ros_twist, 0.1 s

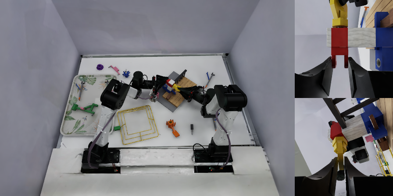R 374 -151 114, 65 76 -6, -36 24 -90, 12. L 441 -70 112, -6 -100 0, 0 0 -100, 27. Camera -173 54 959, 50 0 -87, -1 -100 0

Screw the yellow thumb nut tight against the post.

right_twist: {linear: {x: 0.002, y: -0.005, z: -0.001}, angular: {x: -0.02, y: -0.01, z: -0.02}}
right_gripper: {position: 0.055}
left_twist: {linear: {x: 0.000, y: -0.001, z: 0.003}, angular: {x: 0.00, y: 0.00, z: 0.00}}
left_gripper: {position: 0.000}
